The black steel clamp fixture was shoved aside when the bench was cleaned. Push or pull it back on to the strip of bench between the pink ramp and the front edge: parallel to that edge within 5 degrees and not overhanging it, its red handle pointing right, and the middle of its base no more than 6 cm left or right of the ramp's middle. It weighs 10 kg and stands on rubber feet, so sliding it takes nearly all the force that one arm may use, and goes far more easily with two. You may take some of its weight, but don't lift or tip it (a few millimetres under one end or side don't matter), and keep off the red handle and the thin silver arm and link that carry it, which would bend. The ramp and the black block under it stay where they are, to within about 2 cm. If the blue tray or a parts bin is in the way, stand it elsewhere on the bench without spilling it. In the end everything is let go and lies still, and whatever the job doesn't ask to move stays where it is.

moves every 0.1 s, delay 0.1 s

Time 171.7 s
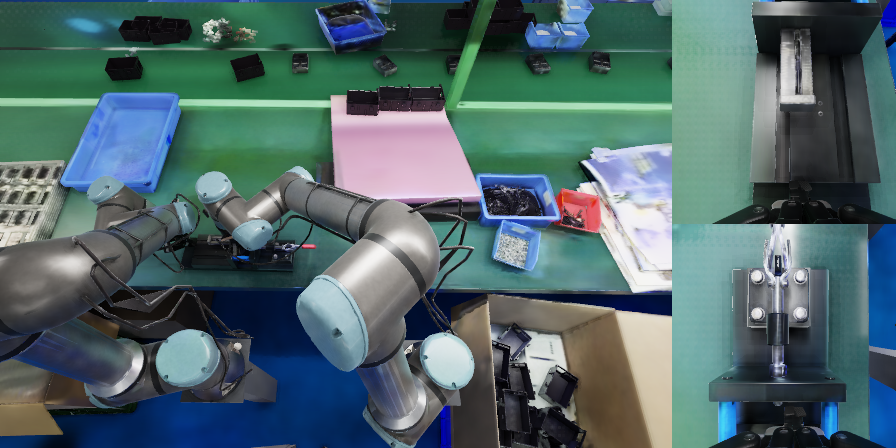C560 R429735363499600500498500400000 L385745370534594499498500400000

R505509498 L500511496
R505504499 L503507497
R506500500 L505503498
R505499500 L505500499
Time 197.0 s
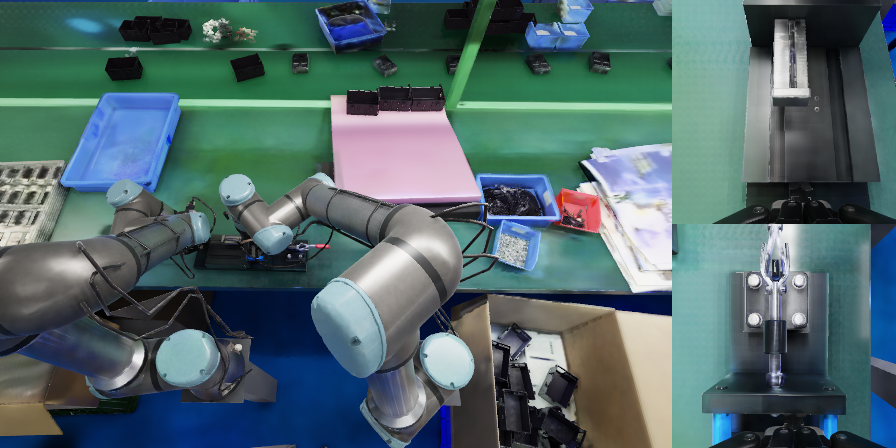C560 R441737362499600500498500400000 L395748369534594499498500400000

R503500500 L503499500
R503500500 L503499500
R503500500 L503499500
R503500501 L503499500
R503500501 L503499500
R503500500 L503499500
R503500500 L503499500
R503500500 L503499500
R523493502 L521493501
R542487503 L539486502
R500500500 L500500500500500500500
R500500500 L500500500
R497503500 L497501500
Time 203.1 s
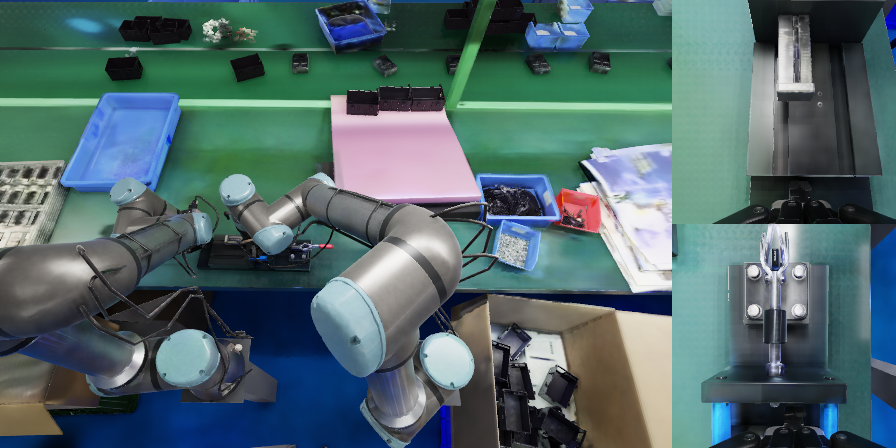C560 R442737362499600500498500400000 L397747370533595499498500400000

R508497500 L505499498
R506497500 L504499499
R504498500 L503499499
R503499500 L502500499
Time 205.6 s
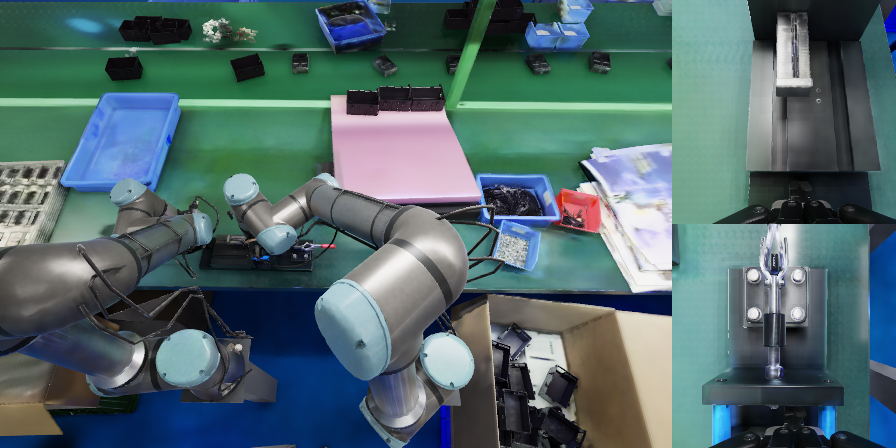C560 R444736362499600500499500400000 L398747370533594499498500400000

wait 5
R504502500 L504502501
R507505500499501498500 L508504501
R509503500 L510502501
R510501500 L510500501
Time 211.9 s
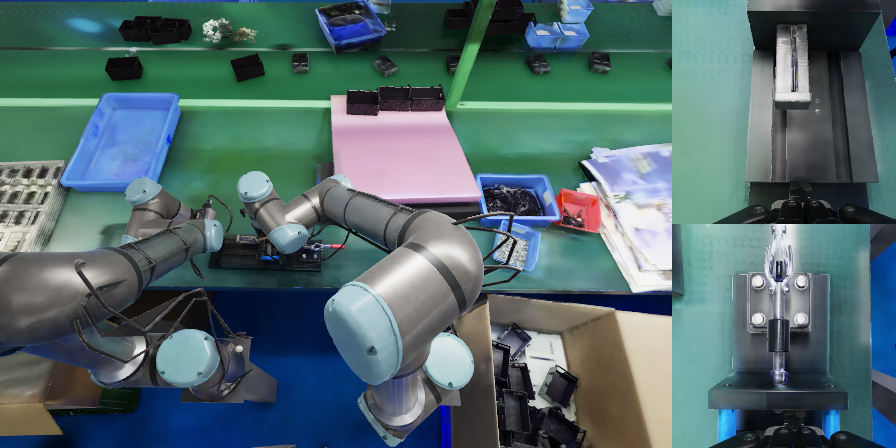C560 R451736363500600500498500400000 L407746370533594500498500400000

R505499500 L496502500
R506499500 L497502500
R505499500 L497502500
R503500500 L498501500
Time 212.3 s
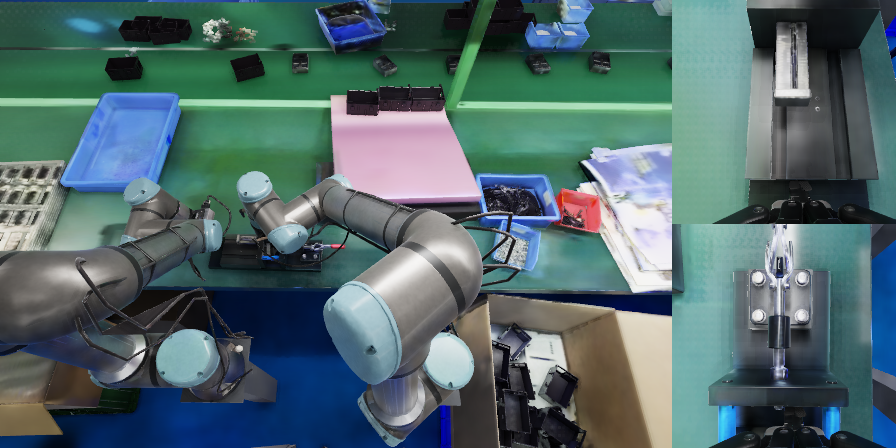C560 R452736363500600500498500400000 L406746370533594500498500400000

hold
hold
hold
hold
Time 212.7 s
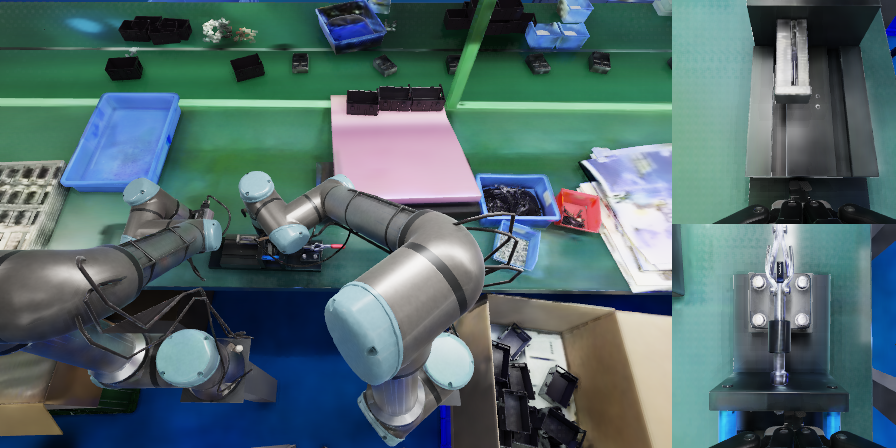C560 R452736363499600500498500400000 L406746370533594500498500400000

hold
R498503499500500499500 L502504497
R498507497500501498500 L503507495499500499500
R500505497 L505505495
R501503498 L506502496
R502501499 L506500497
L504499498
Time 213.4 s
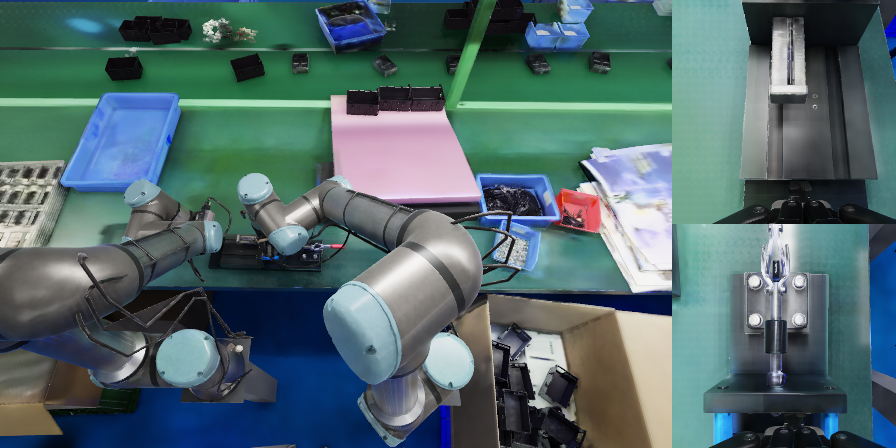C560 R452737363501600500497500400000 L406748369534594499498500400000

L503499499
L502499499
L502500499
L502500499
L502500499
L502500499
L502500499
L502500500
L502500500
L502500500
L502500499
R520494501 L520492500
R539489502 L538484500
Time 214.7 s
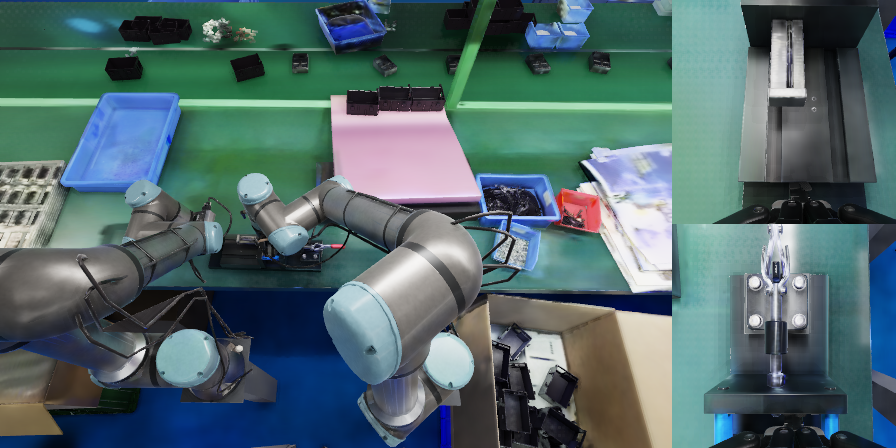C560 R452737363501600500497500400000 L407747369534594499498500400000

R539489502 L538484500
R500500500 L500500500500500500500
hold
R495502500 L491504500
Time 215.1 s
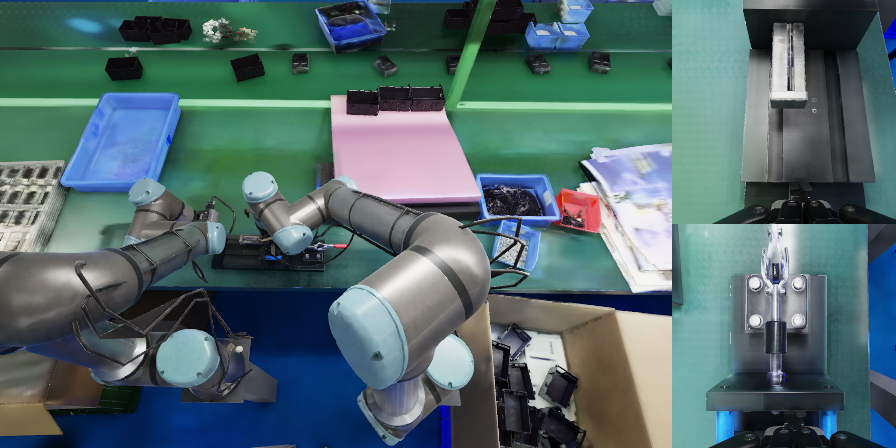C560 R455735363500600500498500400000 L409747369533594499498499400000

R493503500 L492504500
R489504500 L495503500
R489503500 L497501500
R492502500
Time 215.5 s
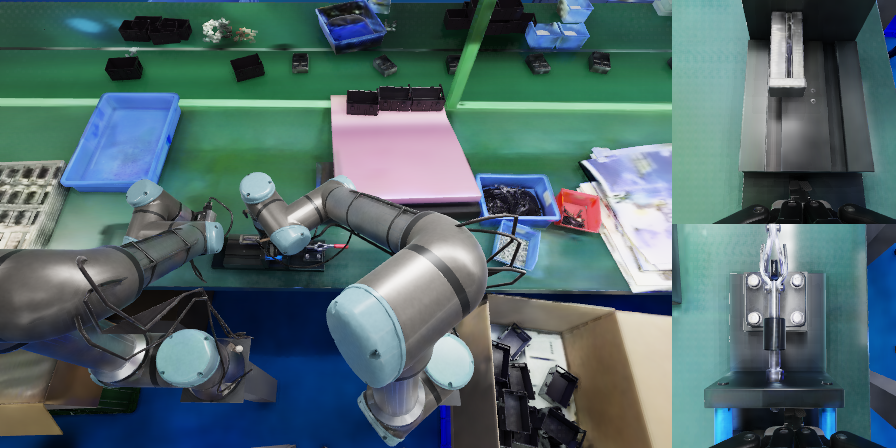C560 R454736362501600500497500400000 L407747369533594499498499400000

R495501500
R497501501
R498500501
hold
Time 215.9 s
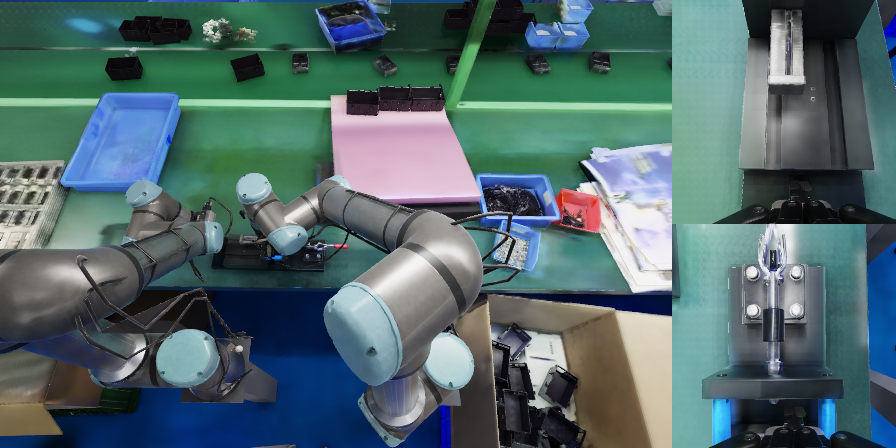C560 R452736362501600500497500400000 L407748369533594499498499400000

hold
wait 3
R506503500500499502500 L504502502500500501500
R511505500 L509503503501501502500
R513504500 L510502503
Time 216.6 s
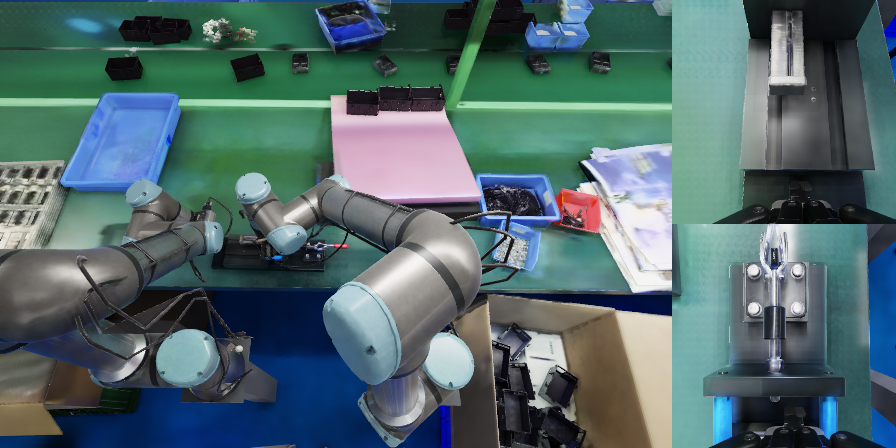C560 R452736363501600500497500400000 L407747369533594499498500400000

R512500500 L510500502
R509499500 L507500501
R506498500 L505499500
R503499500 L503499500
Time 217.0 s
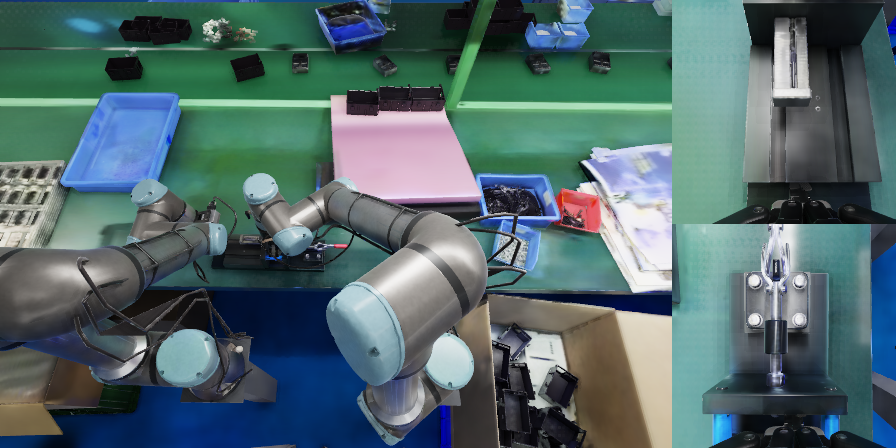C560 R455737363500600500498500400000 L409748370532595500498500400000

R503499500 L503499500
R503500500 L503500500
R503500500 L503500500
R503500500 L503500500
R503500500 L503500500
R503500500 L503500500
R503500500 L503500500
R503500500 L503500500
R503500500 L503500500
R503501500 L503500500
R522494501 L521492500
R541488502 L539484501
R541488502 L538484501
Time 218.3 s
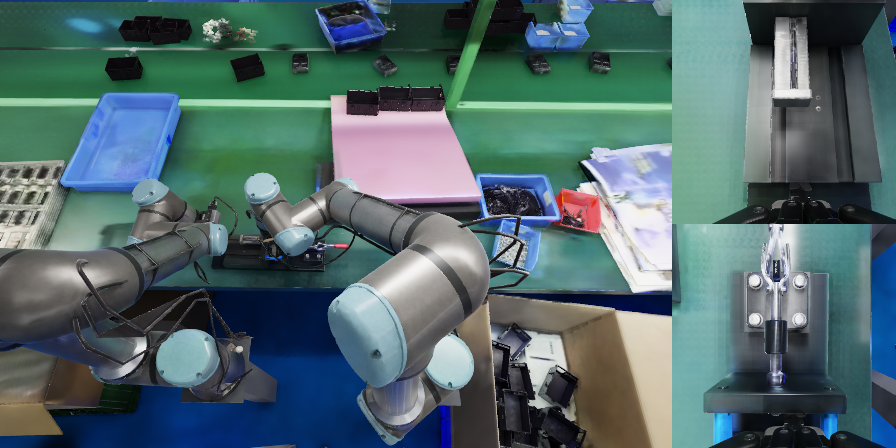C560 R455736363499600500498500400000 L410747370531595500498500400000

R500500500 L500500500500500500500
L500500500500500500500
R496504500 L492504499
R494505500 L486507498
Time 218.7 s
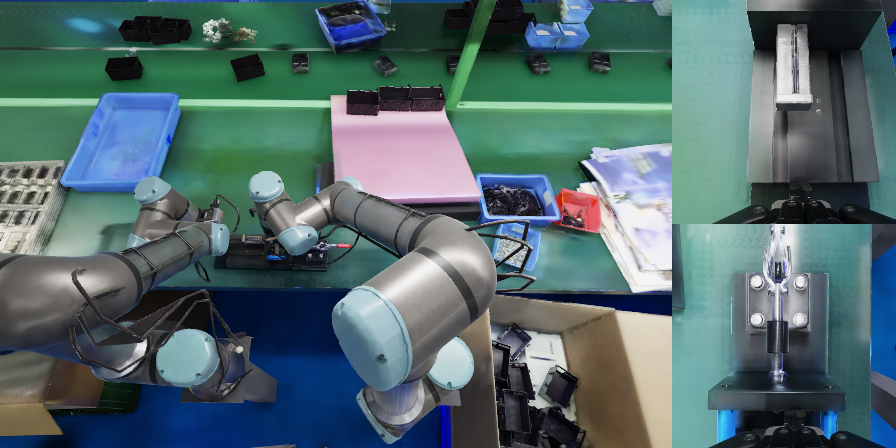C560 R457735363498600500499500400000 L411746370531595500498501400000

R489506499 L487506498
R490504499 L491505499
R492503499 L495503500
R495502500 L497502500
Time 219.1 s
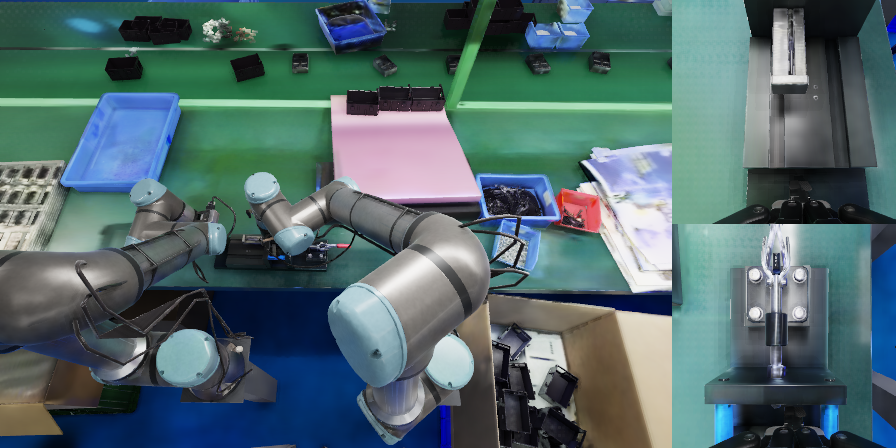C560 R455736363499600500498500400000 L408747369531595500497501400000

R497501500
hold
hold
hold
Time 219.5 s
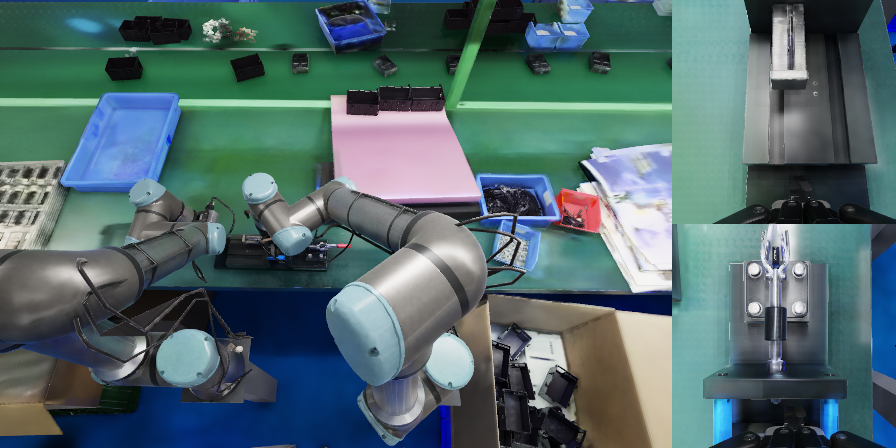C560 R454737363499600500498500400000 L408748370531595500497500400000

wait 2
R506502500 L507501502500500502500
R511503500 L514502503499499503500
R513502500 L515501503499500503500
R513499500 L514499502
R509498500 L510498500
R506498500 L506498500
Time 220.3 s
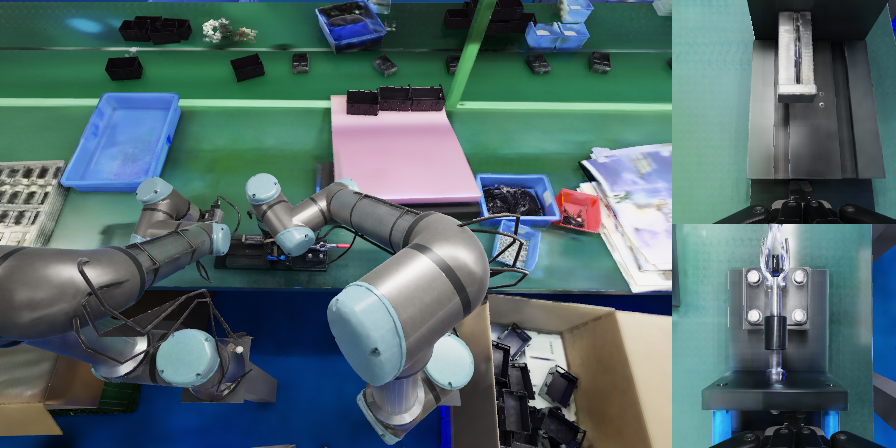C560 R456737363500600500498500400000 L411748370529596499498500400000

R504498500 L503499499
R503499500 L503499499
R503500500 L503499499
R503500500 L503499499
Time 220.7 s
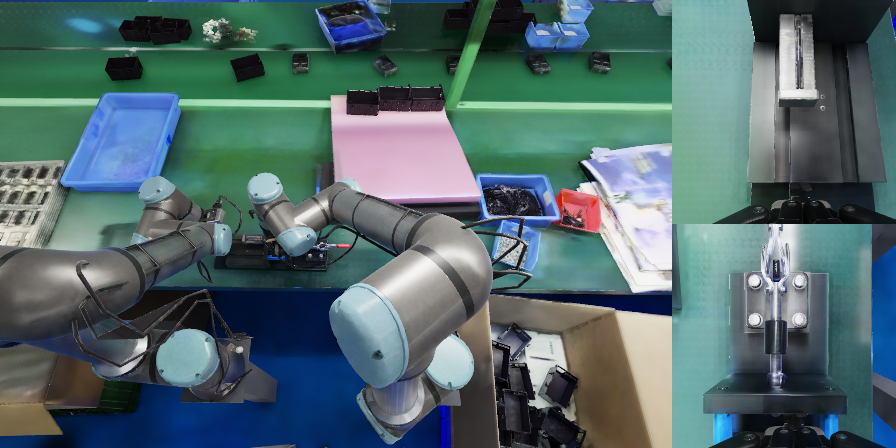C560 R457737363499600500498500400000 L411748371528596499498499400000

R503501500 L503499499
R503501500 L503499499
R503501500 L503499499
R503501500 L503499499
R503501500 L503499499
R503501500 L503499500
R503501500 L503499500
R522494501 L521491500
R541488502 L539483501
R540489502 L539483501
R500500500500500500500 L500500500
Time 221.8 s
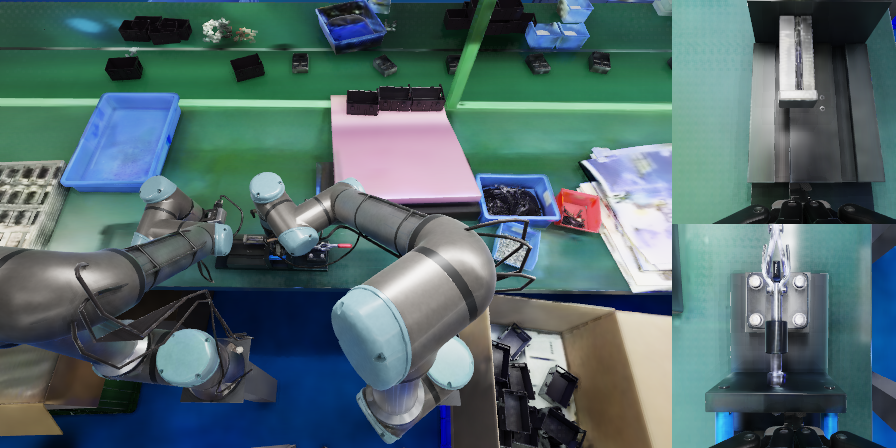C560 R457736363499600500498500400000 L412747371528596499498499400000

hold
R491504499 L494502500
R490504499 L489505499
R491503500 L490504500
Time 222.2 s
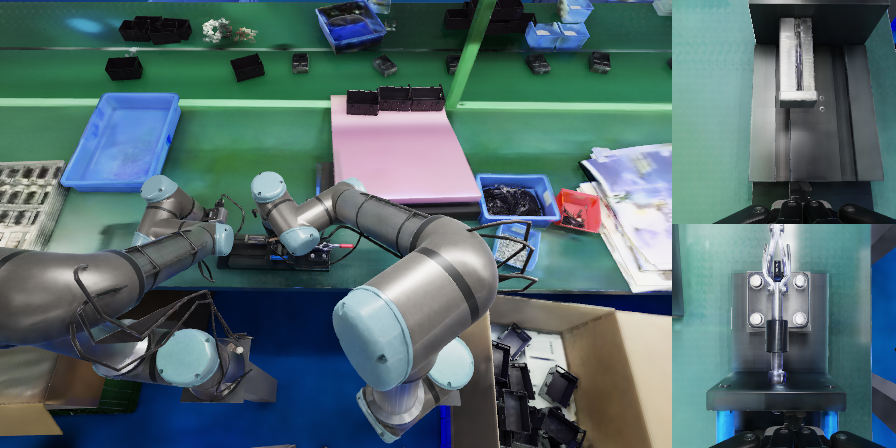C560 R458736363499600500498500400000 L413747371529596499498499400000

R494502500 L493503500
R496501500 L496501500
R497500500 L498501500
R497500500
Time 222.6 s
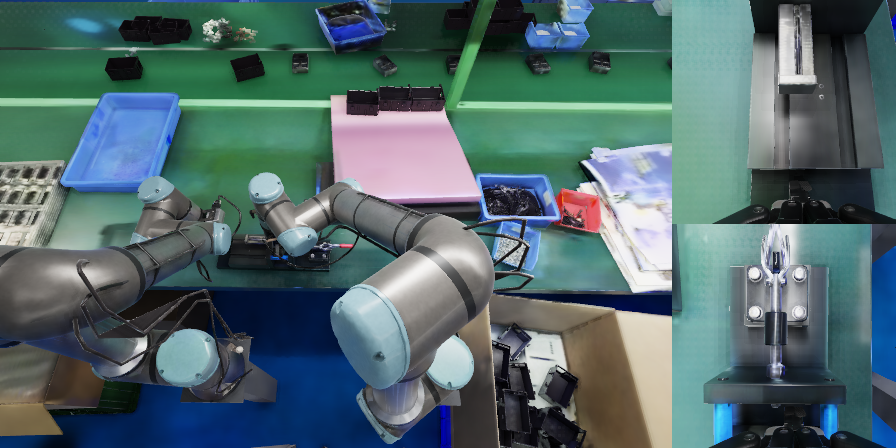C560 R457736363499600500498500400000 L411748371529596499497499400000

R497500501
R498500501
hold
hold
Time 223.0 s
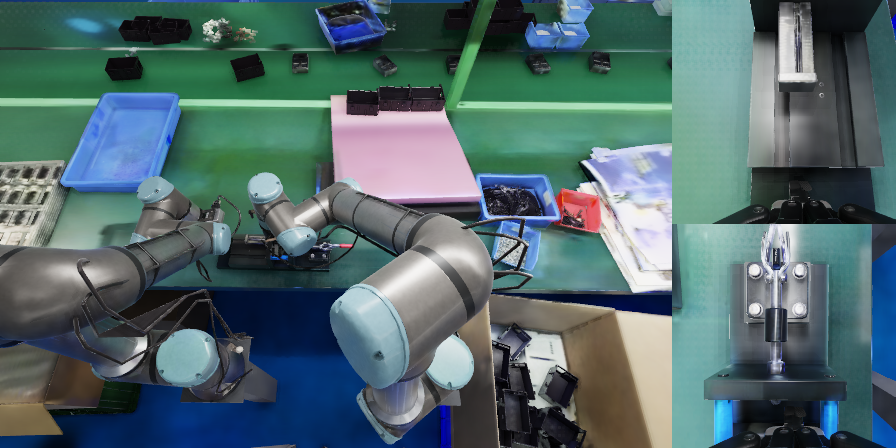C560 R456736363499600500498500400000 L410748371529596499497499400000

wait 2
R505502499500500499500 L505501499500500502500
R510505499500501498500 L510502498501499504500
R511503499 L511500498501500504500
R512501499 L511498498501500503500
R509499499 L507498499
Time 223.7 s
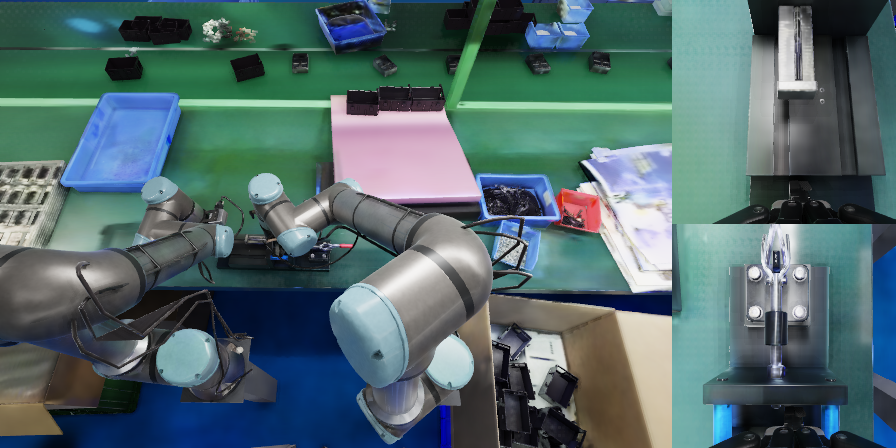C560 R457737363499600500498500400000 L412748370527596499498500400000

R507498499 L505498499
R505499499 L502499499
R504500499 L502499500
R503500499 L502499500
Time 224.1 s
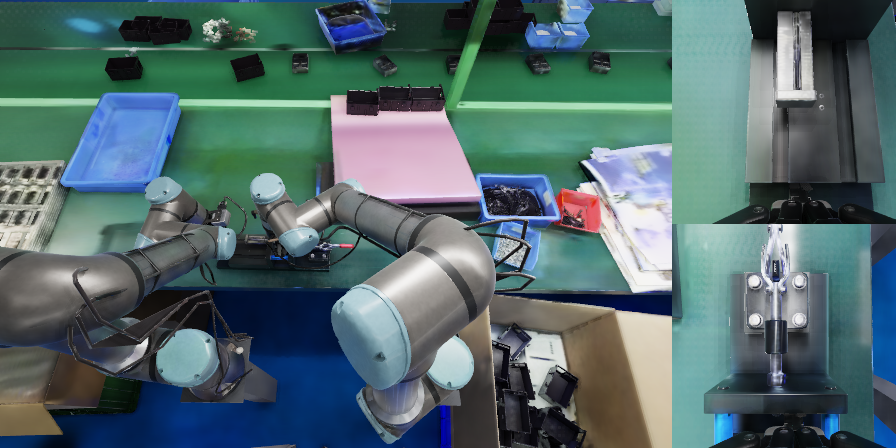C560 R459737363500600500498500400000 L413748370525597500498500400000

R502500499 L502499500
R502500499 L502499500
R502500499 L502499500
R502500499 L502499500
R502500499 L502499500
R502501499 L502499500
R502501500 L502499500
R502501500 L502499500
R502501500 L502499500
R522494500 L520491500
R541488501 L538483501
R540489502 L538483501
R500500500 L500500500500500500500
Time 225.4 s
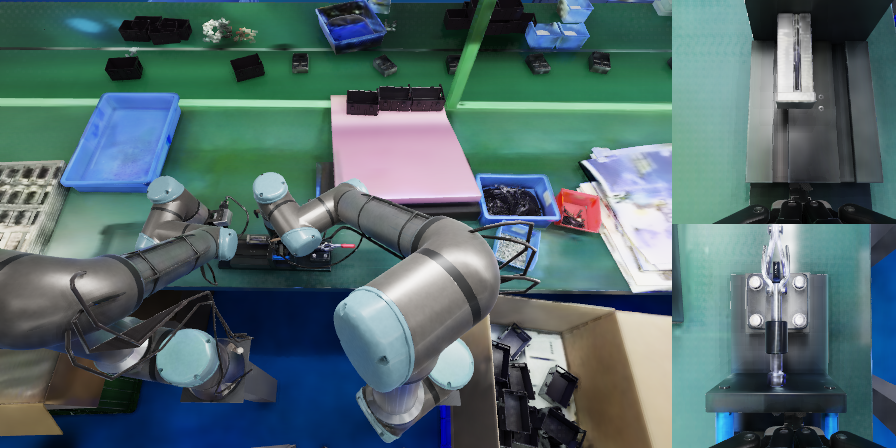C560 R460736363499600500498500400000 L414747370525597499498500400000

R500500500500500500500 L500500500
R496502500 L496502500
R496501500 L495502500
R497500500 L490504500
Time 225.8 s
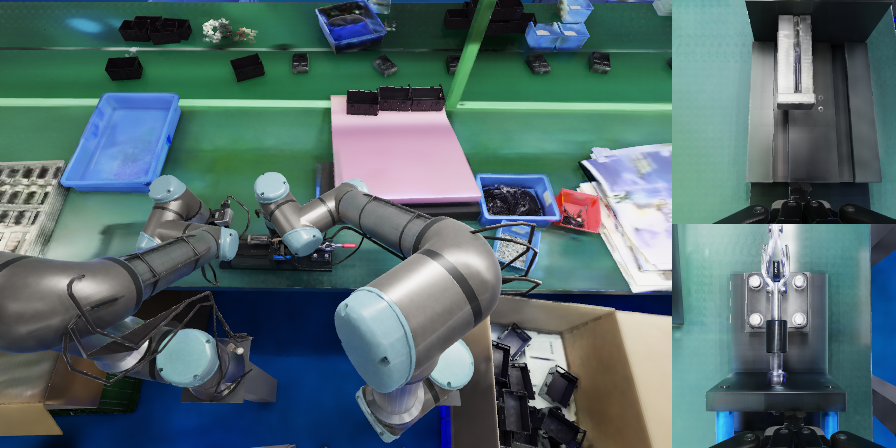C560 R460736363499600500498500400000 L415746370524597499498500400000

L490504500
L493503500
L496502500
L498501500
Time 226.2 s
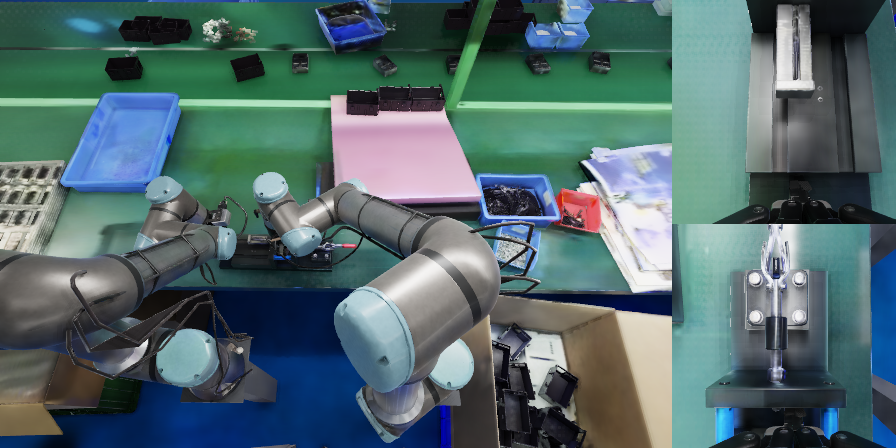C560 R460736363499600500498500400000 L413747370525597499498500400000

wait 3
R501504500 L504502501
R503507499500500499500 L508504501500500502500
R504505499 L510502501
R506502499 L510500500
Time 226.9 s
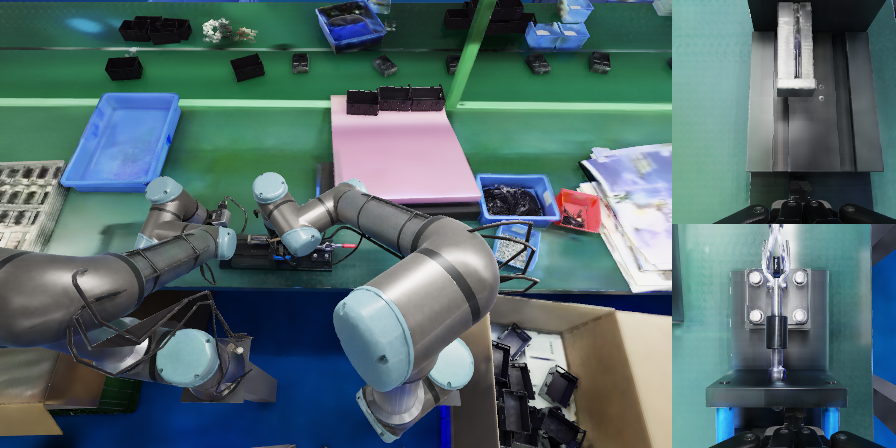C560 R460736363499600500498500400000 L414748370525597500498500400000

R505501499 L507499500
R504500500 L505498500
R503499500 L503499500
R503499500 L502499500
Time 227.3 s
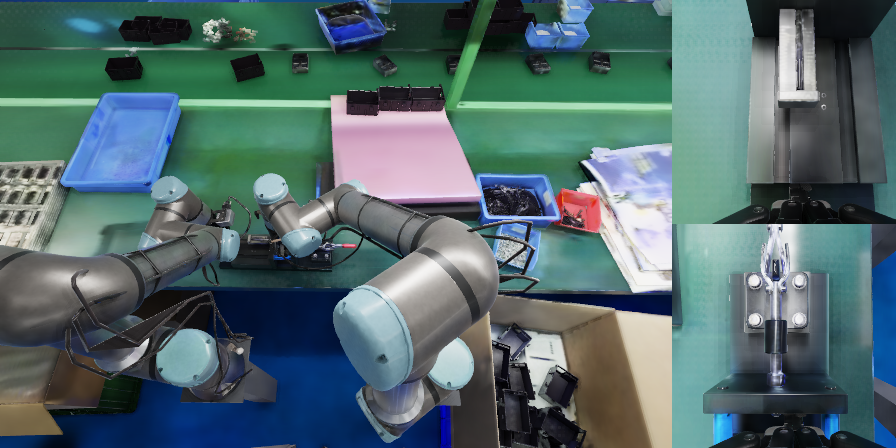C560 R461737363500600500498500400000 L415748370523597499498500400000

R502500500 L502499500
R502500499 L502499500
R502500500 L502499500
R502500500 L502499500
L502499500
R502501500 L502499500
R502501500 L502499500
R502501500 L502499500
R502501500 L502499500
R521495501 L520491500
R540490502 L538484501
R540490502 L538484501
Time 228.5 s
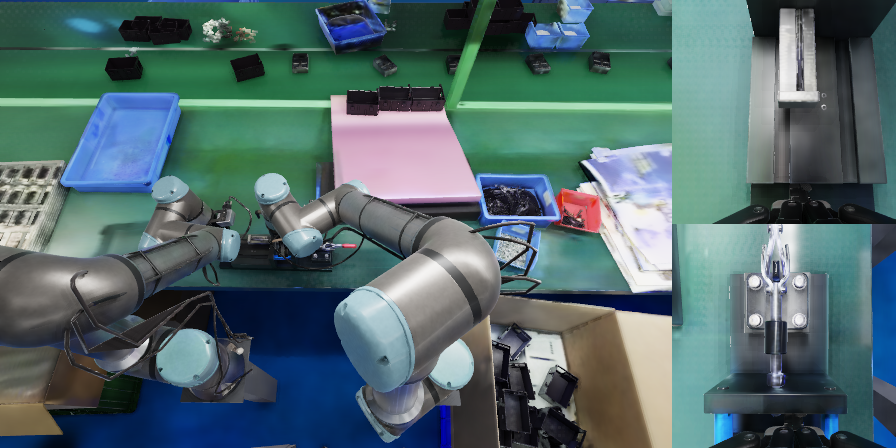C560 R461736363500600500498500400000 L416748370522597499498500400000

R500500500 L500500500500500500500
R500500500 L500500500
R497503500 L495503500
R494505500 L497502499
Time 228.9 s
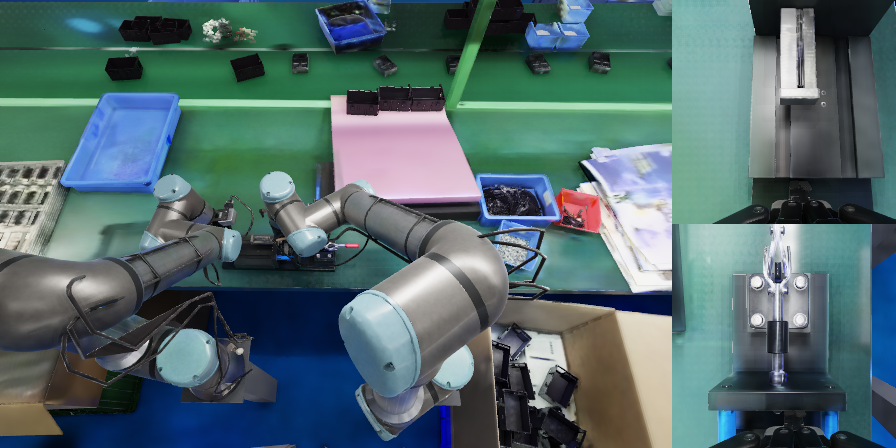C560 R463735363498600500498500400000 L416747370522598499498500400000

R493505500 L497502499
R489505500 L498501499
R491503500
R493502500
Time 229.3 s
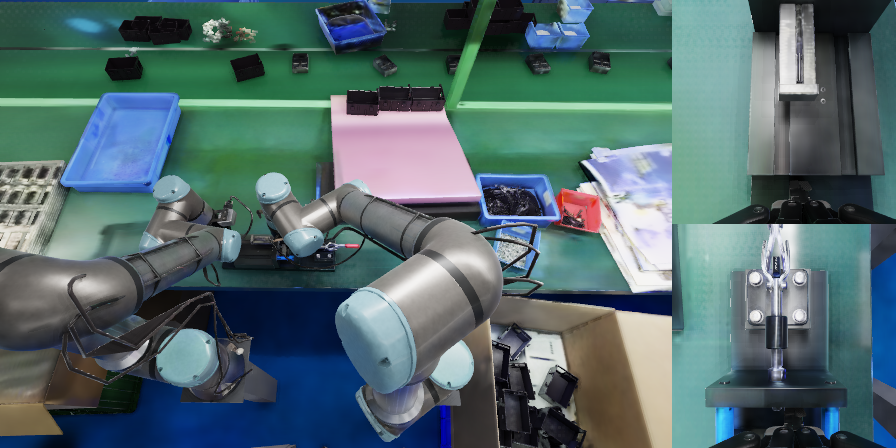C560 R462736363500600500498500400000 L416747370522598499498500400000

R495501500
R496501500
R497500500
R498500500
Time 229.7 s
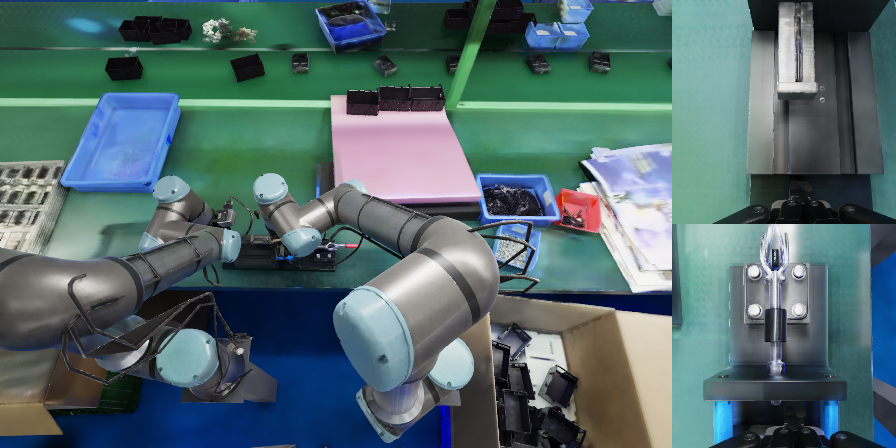C560 R461737363500600500498500400000 L416747370522598499498500400000

hold
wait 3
R506502501 L503502501500500502500
R511503500 L506505502
R513502500 L507503502
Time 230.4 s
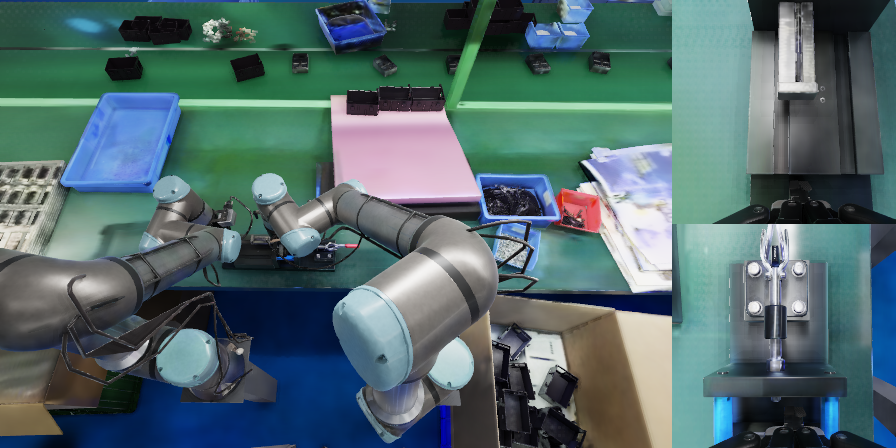C560 R460737363500600500498500400000 L416747370522598499498500400000

R513499499 L508501501
R510498500 L506500501
R507498500 L504499500
R504499499 L503499500
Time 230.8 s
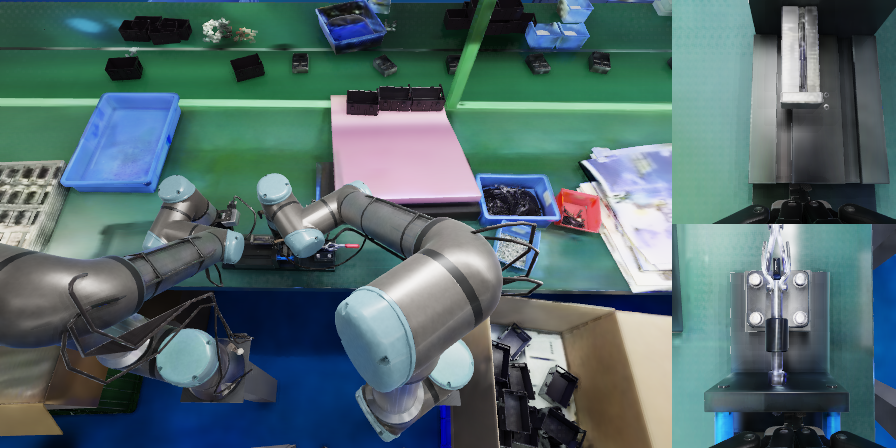C560 R463737363500600500498500400000 L417748371520598499499500400000

R503500499 L503499500
R503500499 L503499500
R503500499 L503499500
R503500499 L503500500
R503501499 L503500500
R503501499 L503500500
R503501500 L503499500
R502501500 L503499500
R502501500 L503499500
R503501500 L503499500
R522494500 L521492501
R541488501 L539485502
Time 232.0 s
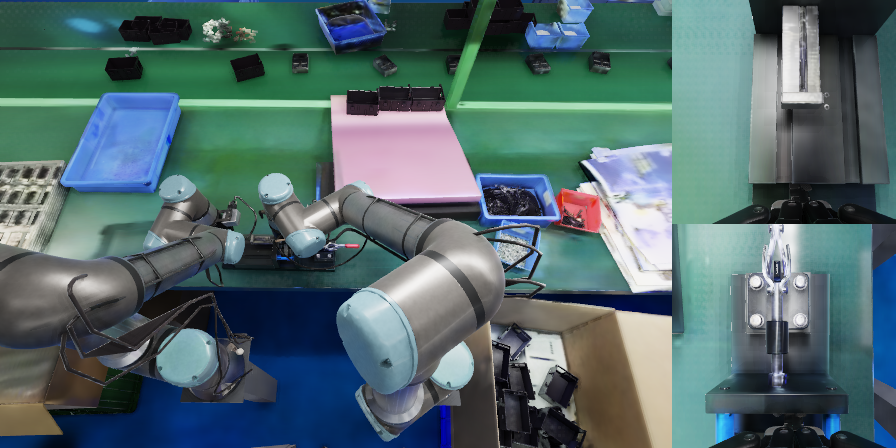C560 R463736363499600500498500400000 L417748371519598499499500400000

R540488501 L539485502
R500500500500500500500 L500500500500500500500
R500500500 L500500500
R499502500 L504499500
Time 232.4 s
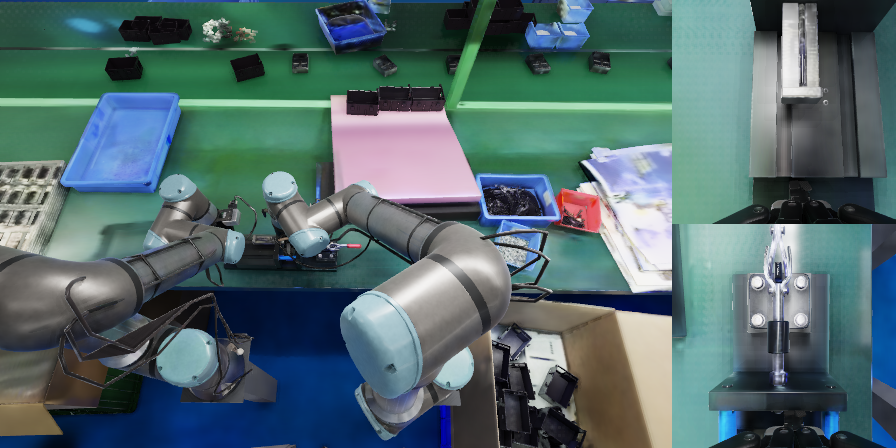C560 R464735363498600500498500400000 L418747371519598499499499400000

R494504500 L505499500
R494503500 L503499500
R495502500
R496501500
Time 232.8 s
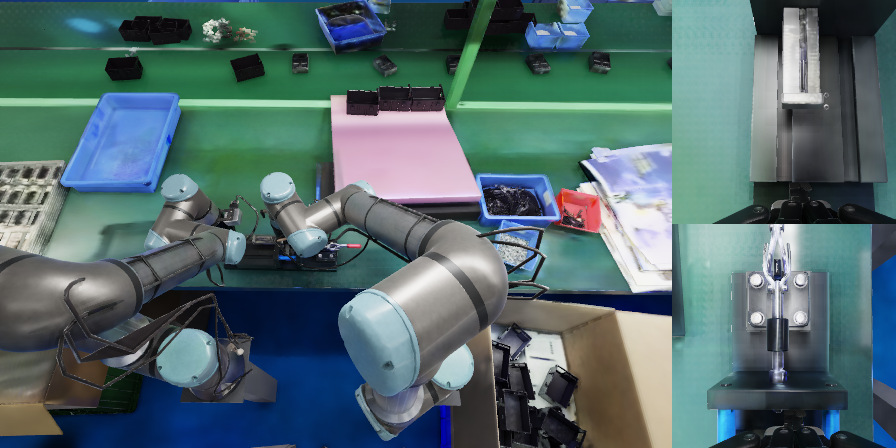C560 R464736363499600500498500400000 L419747371519598499499499400000

R498501500
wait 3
R502502500 L500503500500501501500
R504505499499500499500 L499506500501501502500
R506503499 L501505500
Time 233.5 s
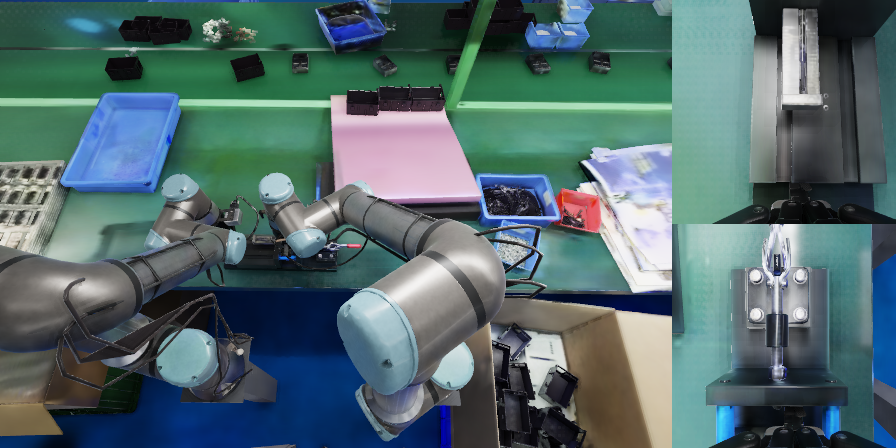C560 R463736363499600500498500400000 L419747371519598499499499400000

R508501499 L503503499
R507500499 L503501499
R506500499 L503500499
R504499499 L503499500
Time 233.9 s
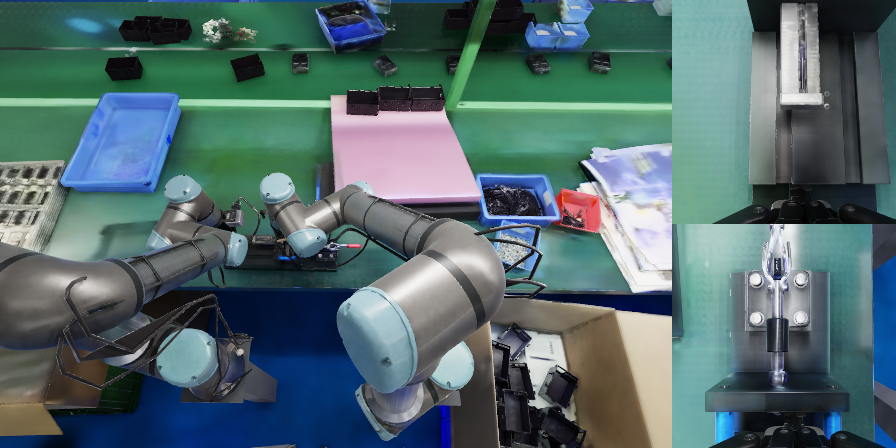C560 R464737363500600500498500400000 L419748371517599500498500400000

R503500499 L503499500
R502500499 L503499500
R502500499 L503499500
R502500499 L503499500
R502500499 L503499500
R502500499 L503499500
R502500499 L503499500
R502500499 L503499500
R502501499 L503499500
R502501500 L503499500
R502501500 L503499500
R521494500 L521492501
R540488501 L539485501
R540488501 L539485502
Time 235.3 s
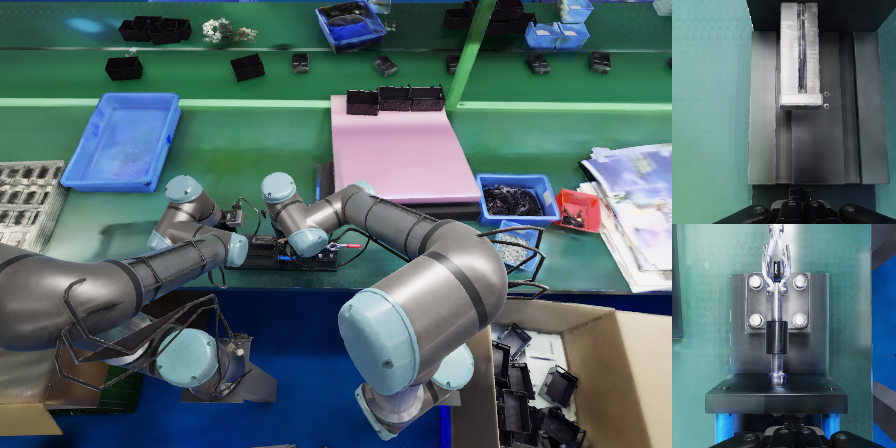C560 R465736363499600500498500400000 L419748370516599500498500400000

R500500500500500500500 L500500500
R500500500 L500500500
R496501500 L494502500
R496500500 L494502500
